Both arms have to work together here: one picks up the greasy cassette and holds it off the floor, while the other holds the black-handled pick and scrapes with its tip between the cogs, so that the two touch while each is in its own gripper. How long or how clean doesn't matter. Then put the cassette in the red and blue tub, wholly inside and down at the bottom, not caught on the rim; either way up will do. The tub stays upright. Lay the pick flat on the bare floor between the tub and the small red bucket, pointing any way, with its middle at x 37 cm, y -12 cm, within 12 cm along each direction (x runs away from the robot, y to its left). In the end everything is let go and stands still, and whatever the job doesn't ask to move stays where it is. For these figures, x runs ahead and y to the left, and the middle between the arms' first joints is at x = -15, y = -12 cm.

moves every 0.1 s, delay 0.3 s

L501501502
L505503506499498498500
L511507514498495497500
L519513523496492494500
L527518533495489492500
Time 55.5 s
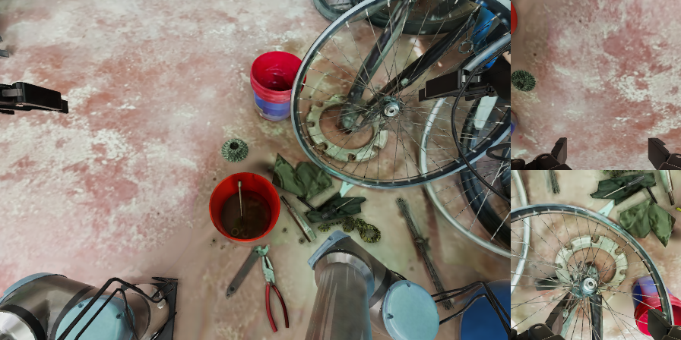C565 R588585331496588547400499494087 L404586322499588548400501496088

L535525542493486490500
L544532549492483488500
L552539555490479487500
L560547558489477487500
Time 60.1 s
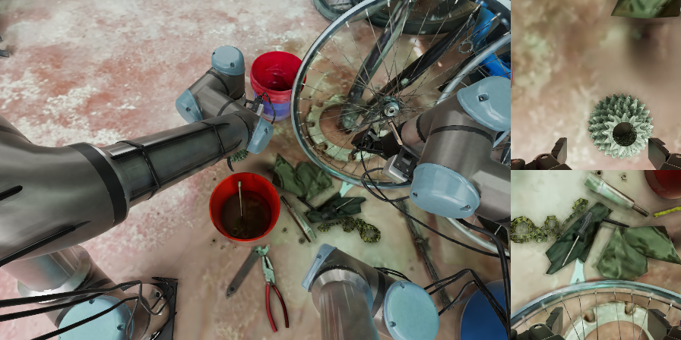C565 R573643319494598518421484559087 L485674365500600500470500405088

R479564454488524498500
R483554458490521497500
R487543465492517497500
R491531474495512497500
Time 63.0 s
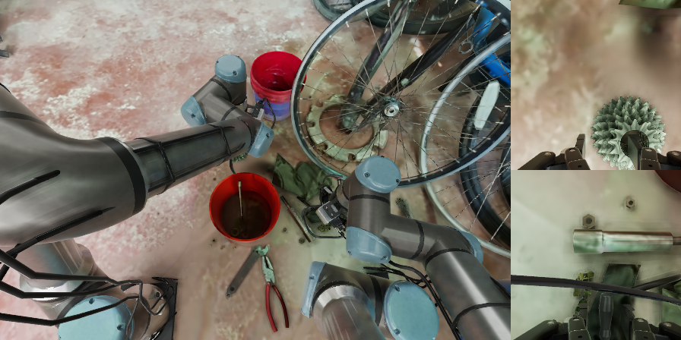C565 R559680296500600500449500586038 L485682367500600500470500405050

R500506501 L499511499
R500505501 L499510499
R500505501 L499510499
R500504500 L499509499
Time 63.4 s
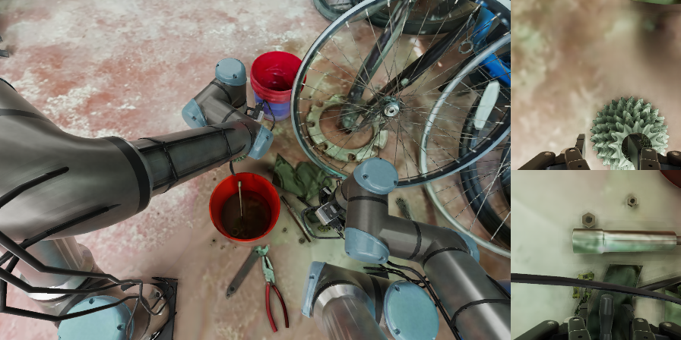C565 R559682296500600500449500586038 L485684367500600500470500405050

R500504500 L499509498
R500504500 L499508498
R500503500 L499508498
R500503500 L499506499
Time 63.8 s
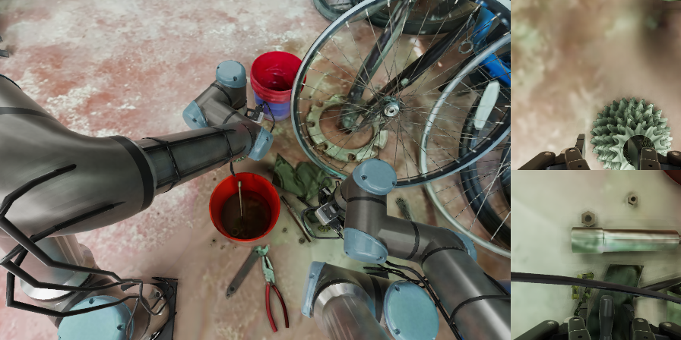C565 R559683296500600500449500586038 L485685367500600500470500405050

R500502501 L499506499
R500502501 L499506499
R500502501 L499507499
R500503500 L499507499
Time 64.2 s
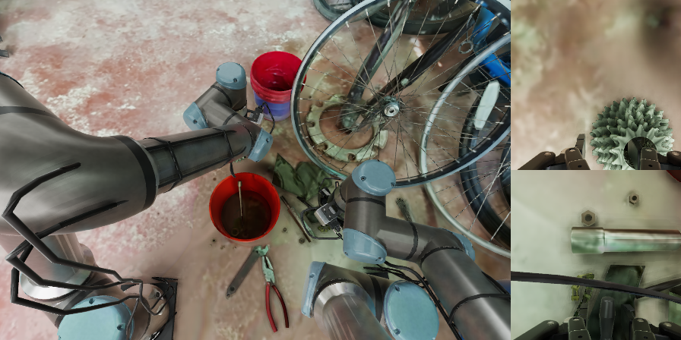C565 R559684296500600500449500586038 L485687367500600500470500405050

R500503500 L499507498
R500503500 L499507498
R500503500 L499507498
R500503500 L499507498
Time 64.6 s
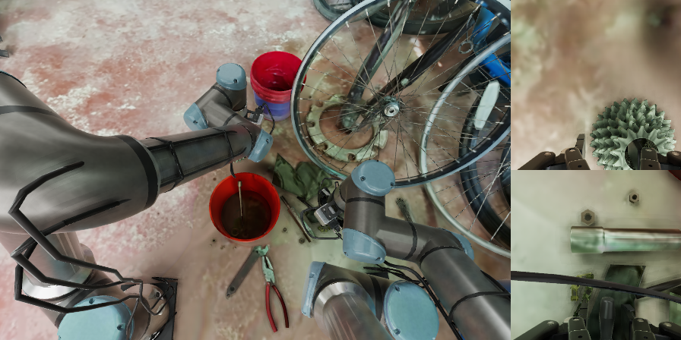C565 R559685296500600500449500586038 L485688367500600500470500405050

R500502501 L499506499
L499505499
L499504499
L499504499
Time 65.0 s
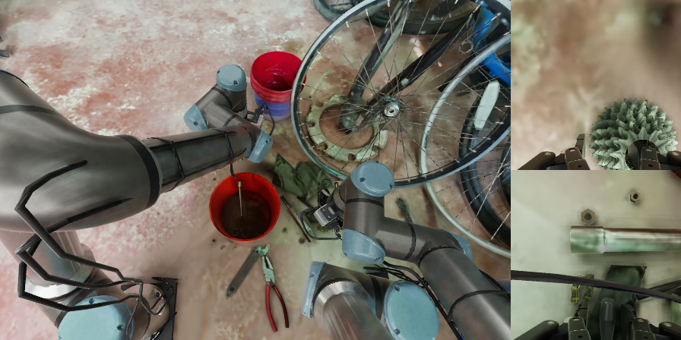C565 R559685296500600500449500586038 L485689367500600500470500405050

L499503499
L499503499
L499502499
hold
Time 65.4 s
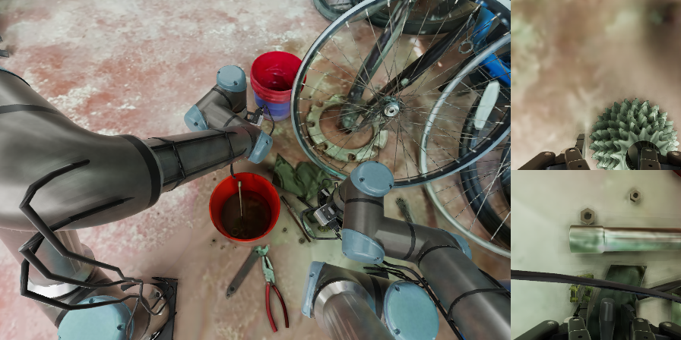C565 R559686297500600500449500586038 L485689367500600500470500405050

hold
hold
hold
hold
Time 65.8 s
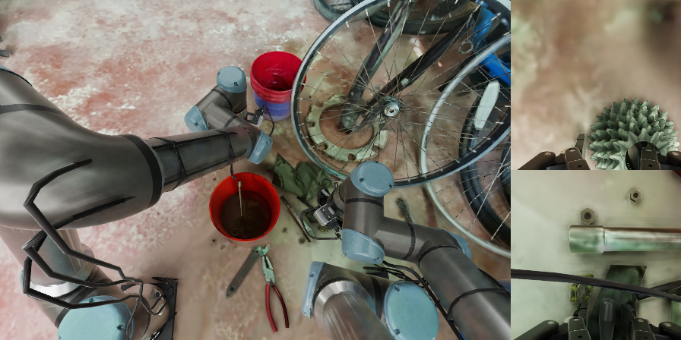C565 R559686297500600500448500586038 L485690366500600500470500405050

R500500500500501500462 L501499500500500500460
R500500500500501500462 L501499500500500500460
R500500500500501500462 L500499500500500500460
hold
R500500500500500500478 L501499500500500500463
R500500500500500500483 L501499500500500500463
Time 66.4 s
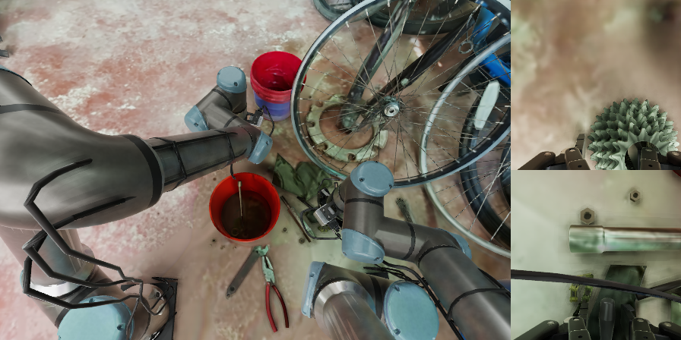C565 R559686297500600500449500586022 L485690366500600500470500405038

R500500500500500500483 L501500500500500500463
R500500500500500500483
hold
hold
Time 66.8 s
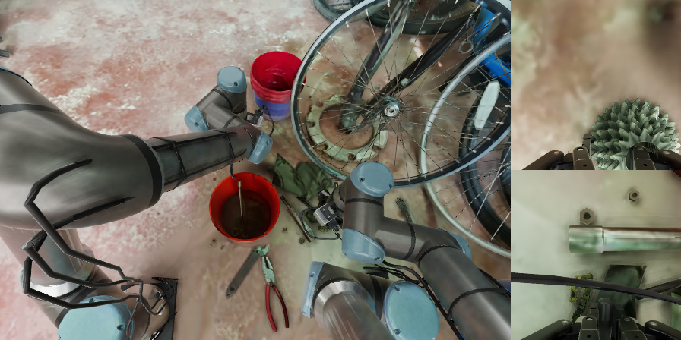C565 R559685297500600500449500586017 L485690366500600500470499405038

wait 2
R500496500 L500496501
R500492500 L500492500
R500486500 L499486500
R500482500 L499481500
R500485499 L499484500
R500483499 L499482500
R500481499 L499481500
R500485500 L499484500
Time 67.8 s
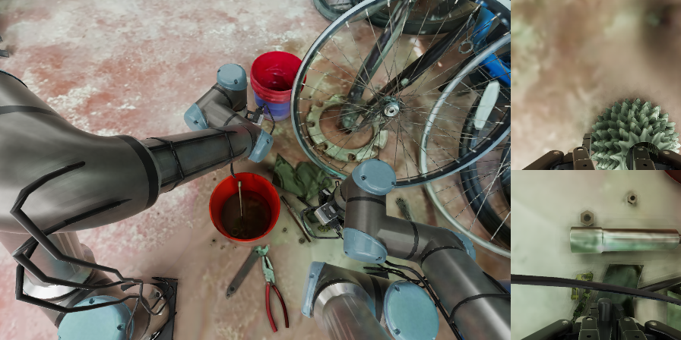C565 R559682297500600500449500586017 L485687366500600500470500405038

R500489500 L499488500
R500494500 L499493500
R500497500 L499496500
L499498500
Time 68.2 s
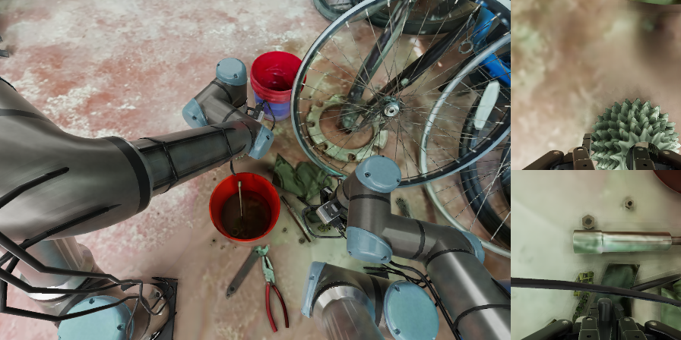C565 R559679296500600500449500586017 L485683366500600500470500405038

hold
hold
L494489501502499498490
L478461505505496493490
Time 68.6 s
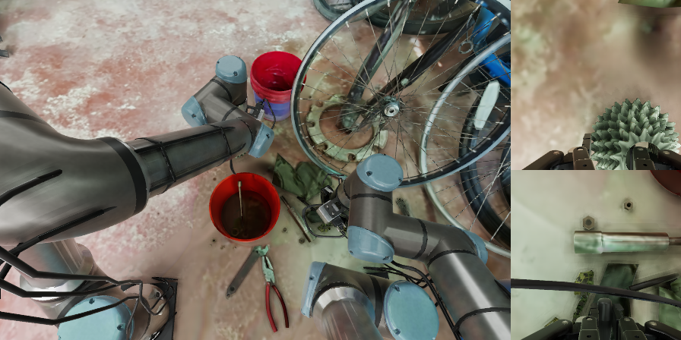C565 R559678296500600500449500586017 L485682366500600500470500405038

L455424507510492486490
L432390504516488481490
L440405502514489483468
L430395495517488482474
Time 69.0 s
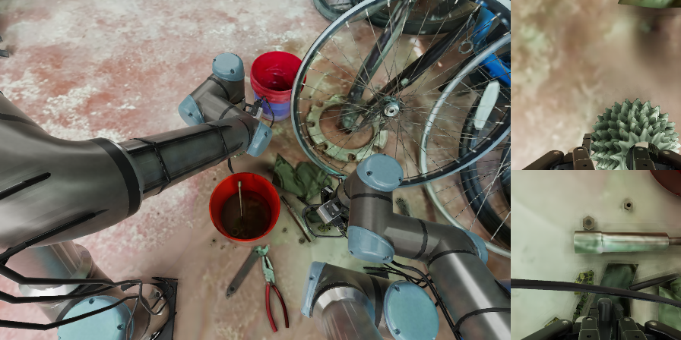C565 R559678296500600500449500586017 L483678367502600501471502404035

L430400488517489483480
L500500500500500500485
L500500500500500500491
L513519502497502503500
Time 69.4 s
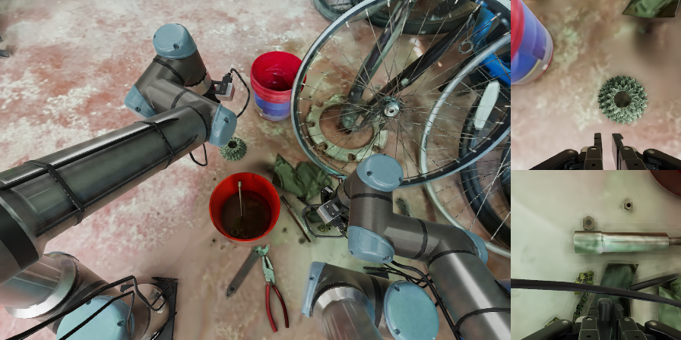C565 R559678296500600500449500586017 L466650368517597516483519403009

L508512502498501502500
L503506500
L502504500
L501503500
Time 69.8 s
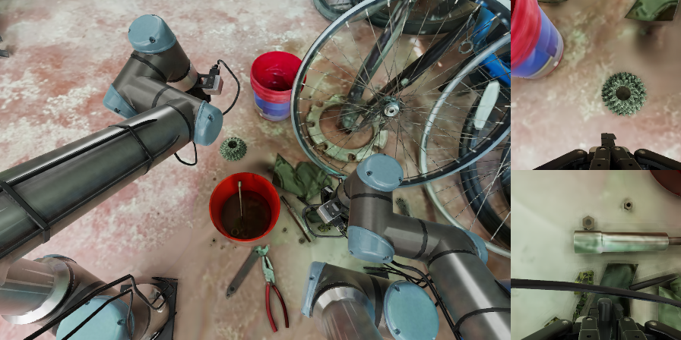C565 R559678297500600500449500586017 L466649368518597517483520403000

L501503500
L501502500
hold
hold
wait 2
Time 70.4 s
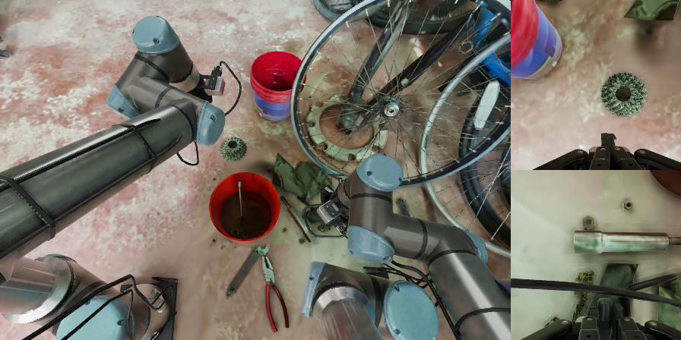C565 R559678296500600500449500586017 L466650368517597516483519403000

hold
L503505500499501501540
L506510500498501502540
L509515500498502503540
L511518500497502504540
L512519500497503504540
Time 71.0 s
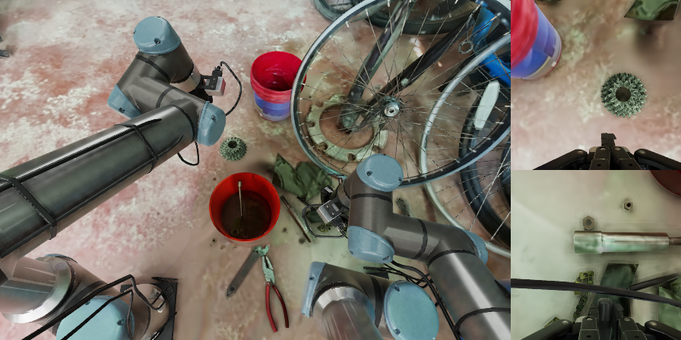C565 R559678296500600500449500586017 L467651368517597516483519403000

L513520500497503504540
L513521500496503504540
L511517500497502503540
L511517500497502503537
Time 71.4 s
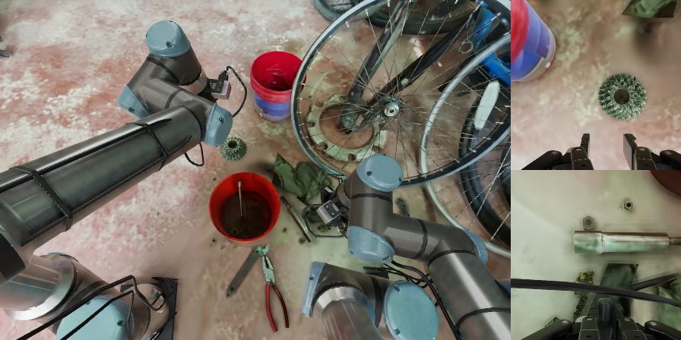C565 R559678296500600500449500586017 L469655368514598513480516403041

L511517500497502503523
L512518500497502504510
L513520500497502504507
L513520500496503504500
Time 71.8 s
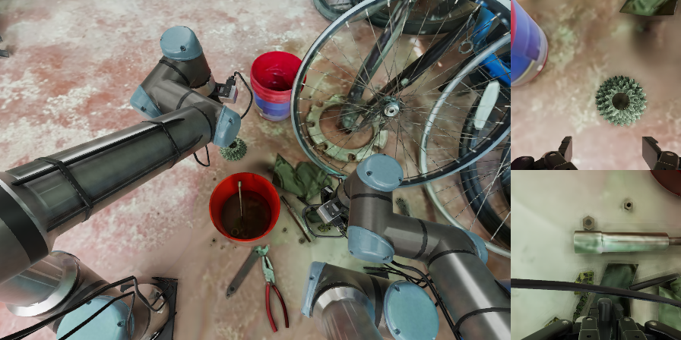C565 R559678296500600500449500586017 L472659368512599510478513403081

L513521500496503504500
L512520500496503504500
L511517500497502504500
L510516500497502503500
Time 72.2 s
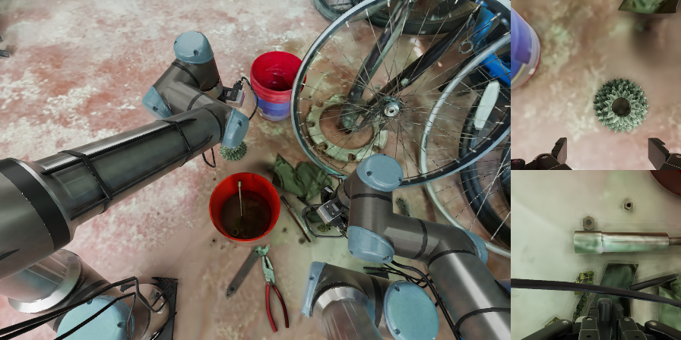C565 R559678296500600500449500586017 L475664368509599507476509403088

L509514500498502503500
L509514500498502503500
L508513500498502503500
L507512500498501502500
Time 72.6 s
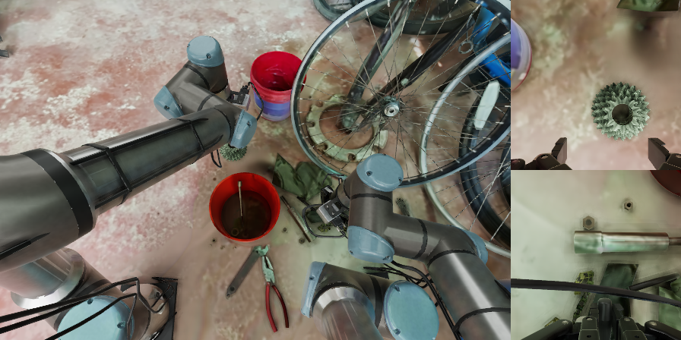C565 R559678296500600500449500586017 L478668368506600504473506404088

L507511500498501502500
L506510500
L506509500499501502500
L505508500
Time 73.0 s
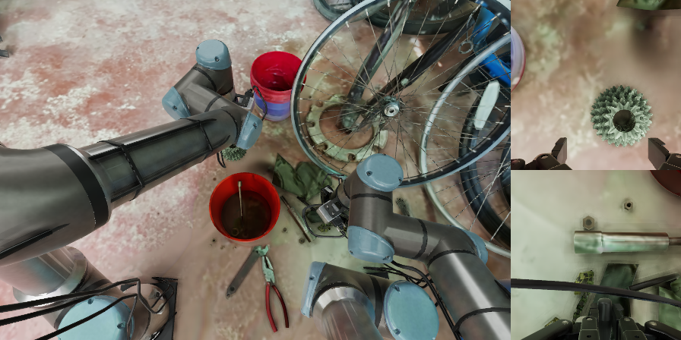C565 R559678296500600500449500586017 L480671368504600503472504404088

L505507500499501502500
L504506500
L504506500
L503505500499501501500
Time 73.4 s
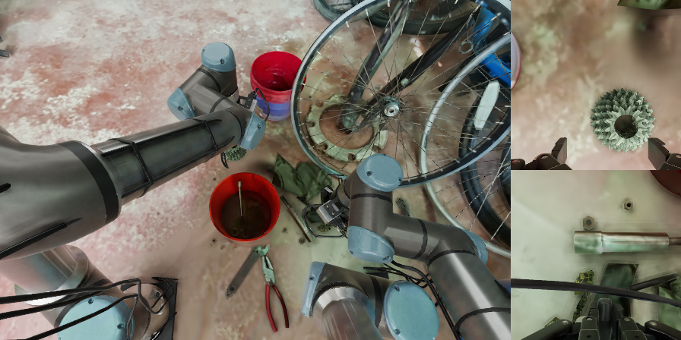C565 R559678296500600500449500586017 L481673368502600502471502404088

L503505500
L502504500
L502504500499501501500
L502504500
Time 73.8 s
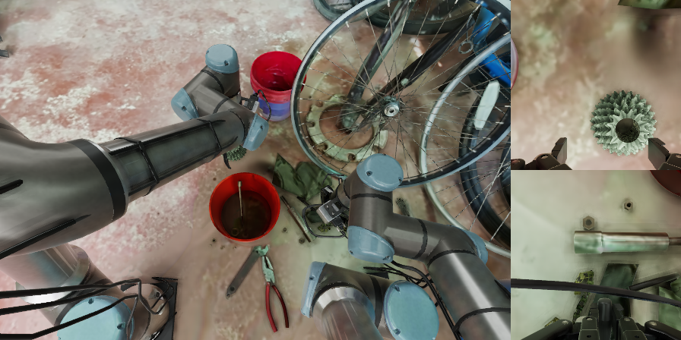C565 R559678296500600500449500586017 L482675368501600501471501404088

L502504500
L502504500
L502504500
L502503500499501501500
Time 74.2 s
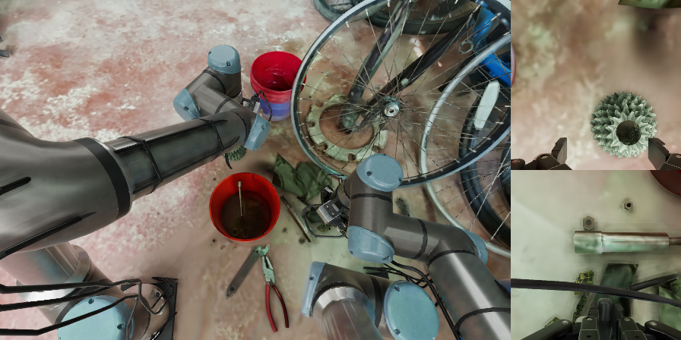C565 R559678296500600500449500586017 L483676368500600500470501405088

L503503500
L503503500
L502504500
L502503500
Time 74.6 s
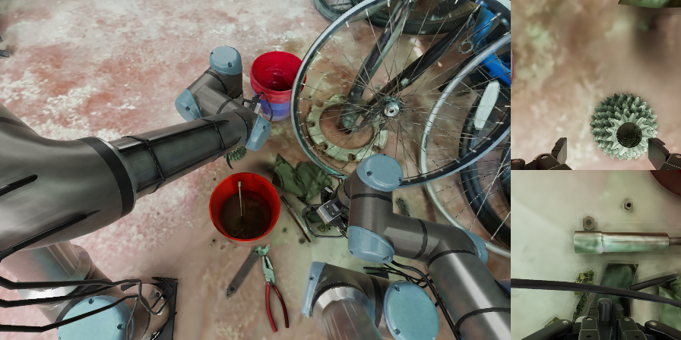C565 R559678296500600500449500586017 L483677368500600500470500405088

L501502500
hold
hold
hold
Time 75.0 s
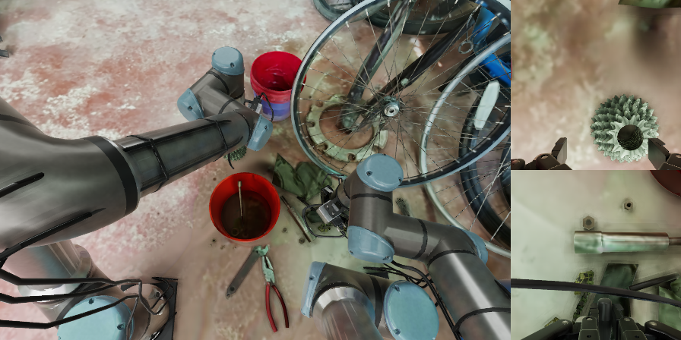C565 R559678296500600500449500586017 L484677368499600499469499405088

hold
L500502500500500500462
L500504499500500500462
L500506499500500500462
L500508499
L499512498500499500476
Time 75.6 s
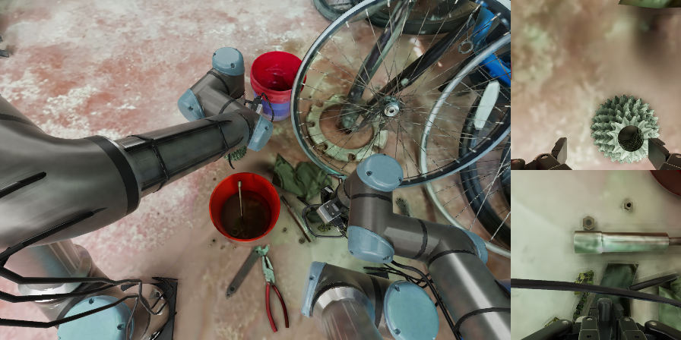C565 R559678296500600500449500586017 L484678368500600499469499405088

L499513498500499500490
L499514499
L499512499
L499512499
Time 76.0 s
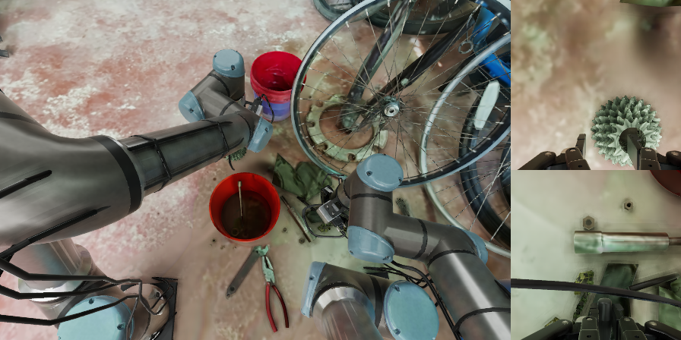C565 R559678296500600500449500586017 L484680368500600500469500405050

L499512499
L499511499
L499511499
L499510499
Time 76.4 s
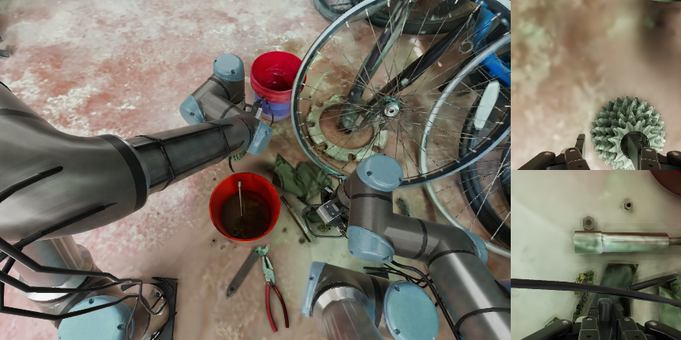C565 R559678296500600500449500586017 L484682368500600500470500405050

L499508499
L499507499
L499507499
L499507499
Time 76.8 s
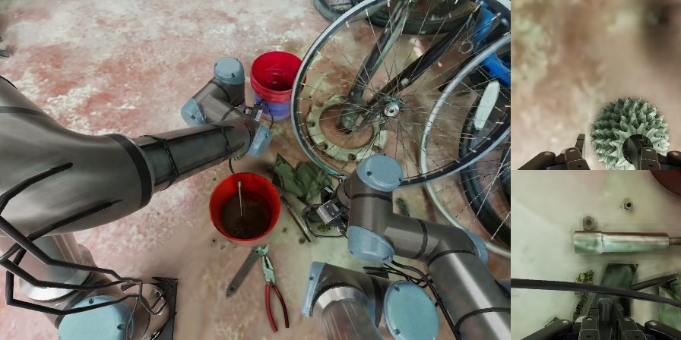C565 R559678296500600500449500586017 L484685368500600500470500405050

L499507499
L499506499
L499506499
L499505499
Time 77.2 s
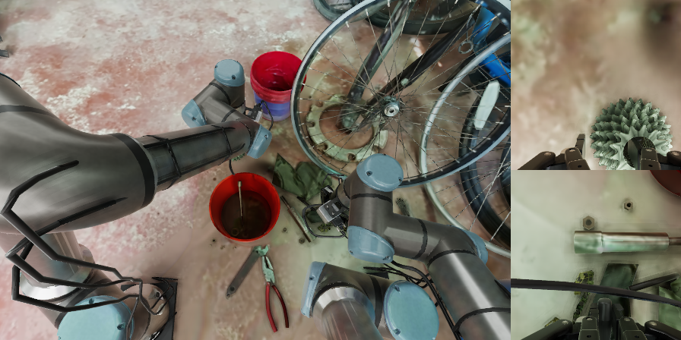C565 R559678296500600500449500586017 L484686368500600500470500405050

L499505499
L499504499
L499504499
L499504499
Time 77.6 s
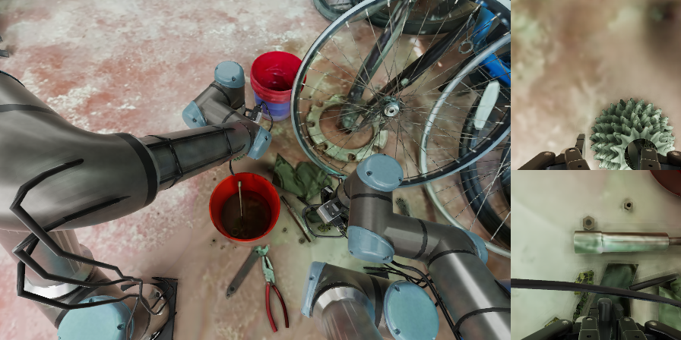C565 R559678296500600500449500586017 L484687368500600500470500405050

L499505499
L499505498
L499505498
L499505498
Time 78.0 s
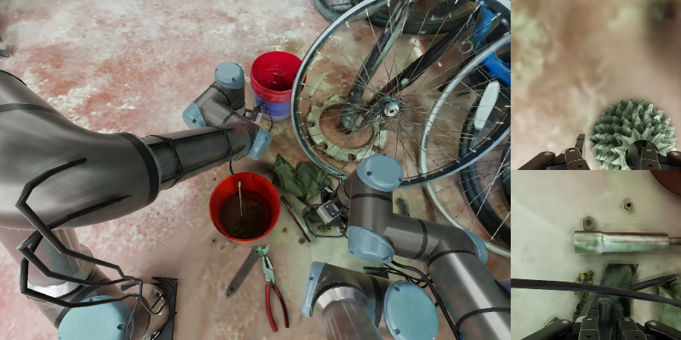C565 R559678296500600500449500586017 L484688368500600500470500405050

L499504499
L499503499
L499502499
L499502499
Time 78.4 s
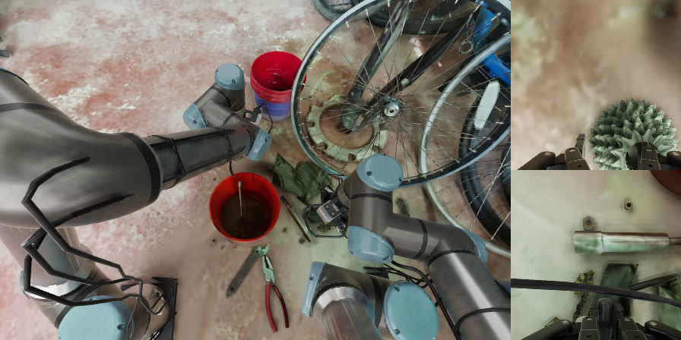C565 R559678296500600500449500586017 L484689368500600500470500405050

L499501499
hold
L499501499500500500460
L499500500500500500460
L499500500500500500460
hold
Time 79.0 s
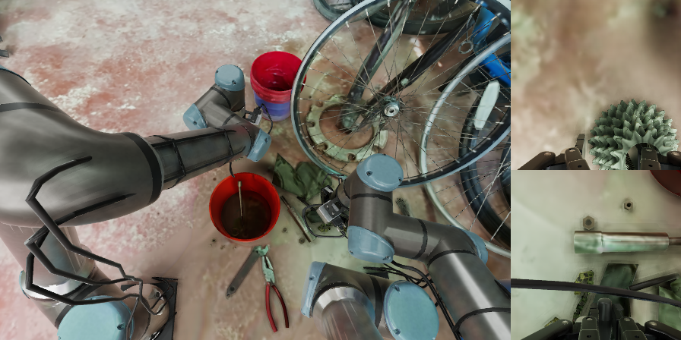C565 R559678296500600500449500586017 L484690368500600500470500405050

L500500500500500500462
L500500500500500500463
L500500500500500500463
hold
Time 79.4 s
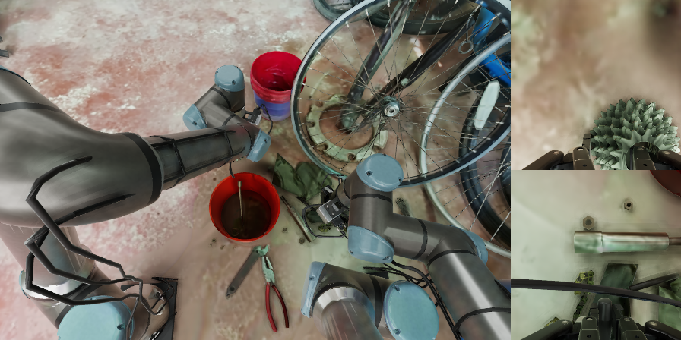C565 R559678296500600500449500586017 L484690368500600500470500405038

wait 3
L500496500
L500492500
L500486500
L501480501
L501476502
L501474502
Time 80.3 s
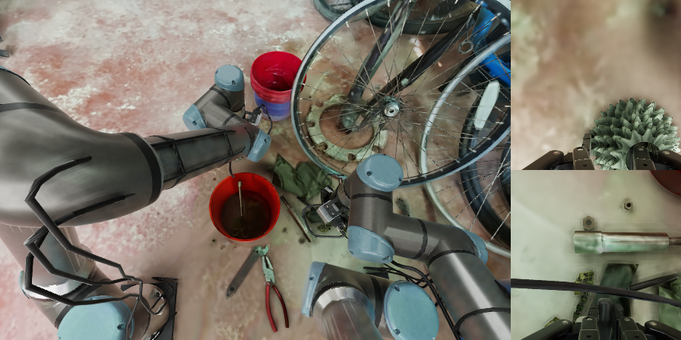C565 R559678296500600500449500586017 L483690367499600499470499405038

L501479502
L501484501
L501490501
L502493501
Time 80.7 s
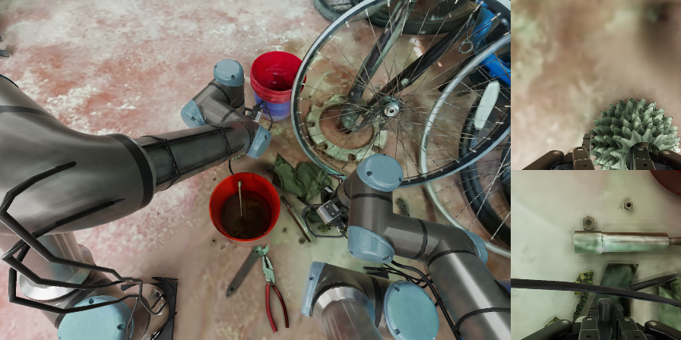C565 R559678296500600500449500586017 L483685367499600499470499405038

L502495502
L502496502
L502497502
L501498501
